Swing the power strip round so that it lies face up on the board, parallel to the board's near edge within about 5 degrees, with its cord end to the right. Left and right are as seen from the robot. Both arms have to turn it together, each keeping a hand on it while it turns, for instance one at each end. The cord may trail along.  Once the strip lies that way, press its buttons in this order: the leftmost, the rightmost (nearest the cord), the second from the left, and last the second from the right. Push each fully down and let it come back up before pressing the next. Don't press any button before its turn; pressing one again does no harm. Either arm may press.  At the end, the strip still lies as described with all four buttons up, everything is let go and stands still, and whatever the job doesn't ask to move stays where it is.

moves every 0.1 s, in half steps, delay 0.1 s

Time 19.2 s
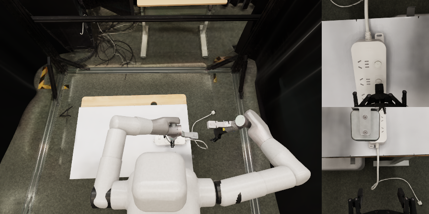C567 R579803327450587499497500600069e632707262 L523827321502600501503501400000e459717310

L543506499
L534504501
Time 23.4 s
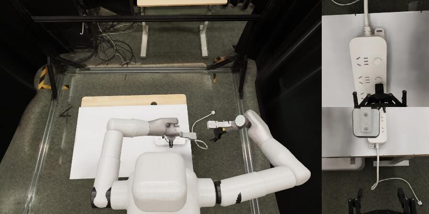C567 R579803327450587499497500600069e632707262 L520829320502600501503501400000e453724310

L510510500e520494499
L510508500e520492499
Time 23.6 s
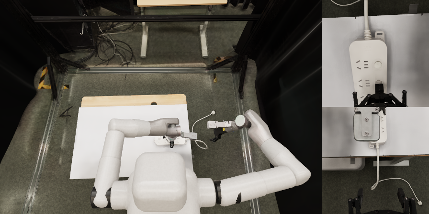C567 R579803327450587499497500600069e632707262 L522831319502600500503499400000e455724309

L503508507
L501512504
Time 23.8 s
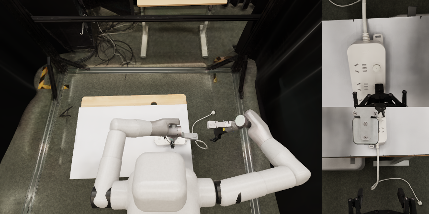C567 R579803327450587499497500600069e632707262 L522831320502600500502500400000e456723309

L500512502
L498508500
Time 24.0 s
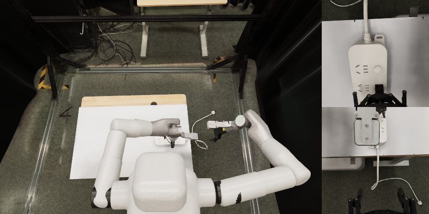C567 R579803327450587499497500600069e632707262 L522832320502600500503500400000e457723309

L498508500
L498508500
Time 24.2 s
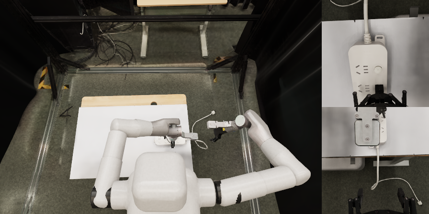C567 R579803327450587499497500600069e632707262 L523832320502600500503500400000e457724309

L498506500
L498506500
L498506500
L498506500
L498506500
L498490500
L498474500
L490442500498500500540
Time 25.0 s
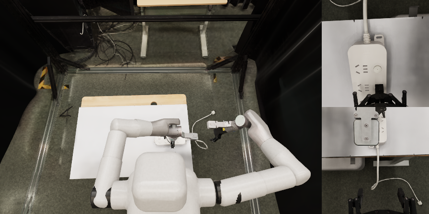C567 R579803327450587499497500600069e632707262 L522831320502600500502500400000e456723309

L483420503500500500540
L469410505500498500540
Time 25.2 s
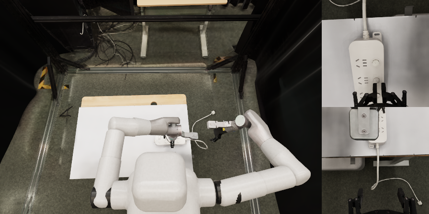C567 R579803327450587499497500600069e632707262 L521824319501600499502499400019e454719310

L459408503500500498540
L446420505502500498529e449412500
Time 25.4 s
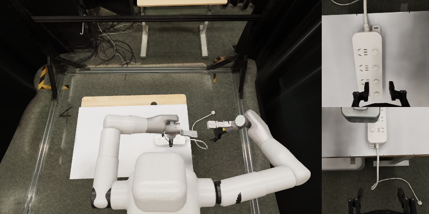C567 R579803327450587499497500600069e632707262 L517813319502600499503499400054e447711311

L443432503502500500515e454408495
L447454512
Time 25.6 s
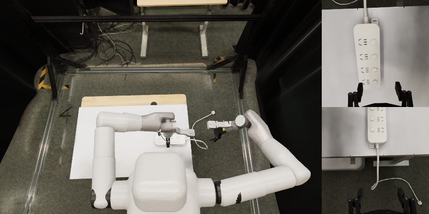C567 R579803327450587499497500600069e632707262 L513808319502600499503499400067e444705311

L463472506
L480488501e491468494
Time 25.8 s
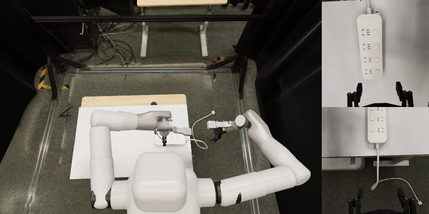C567 R579803327450587499497500600069e632707262 L508804320502600500502500400069e440700310

L494496501e503476496
L497498504
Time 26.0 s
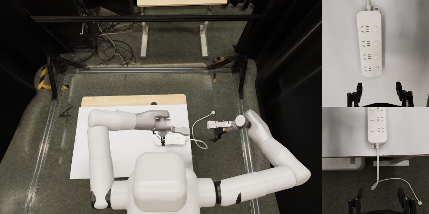C567 R579803327450587499497500600069e632707262 L506803319502600500503500400069e439697310

hold
hold
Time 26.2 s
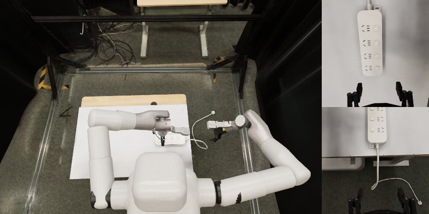C567 R579803327450587499497500600069e632707262 L506803320502600500503500400069e440696310

hold
hold
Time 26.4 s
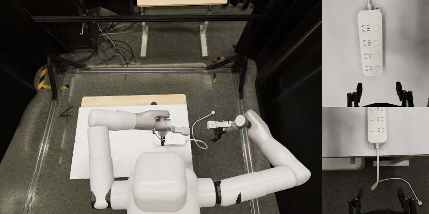C567 R579803327450587499497500600069e632707262 L506803320502600500503500400069e440696310

hold
hold
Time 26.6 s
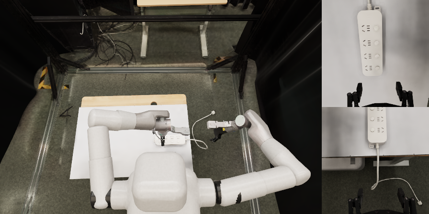C567 R579803327450587499497500600069e632707262 L506803320502600500503500400069e440696310

hold
hold
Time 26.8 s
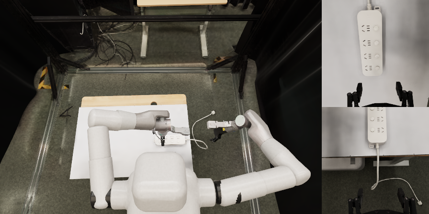C567 R579803327450587499497500600069e632707262 L506803320502600500503500400069e440696310

hold
hold
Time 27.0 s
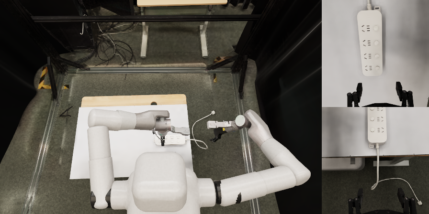C567 R579803327450587499497500600069e632707262 L506803320502600500503500400069e440696310

hold
hold
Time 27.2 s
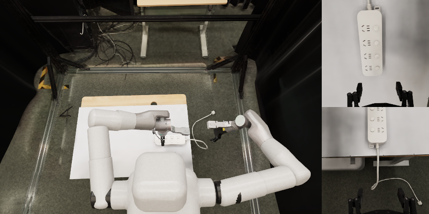C567 R579803327450587499497500600069e632707262 L506803320502600500503500400069e440696310

done
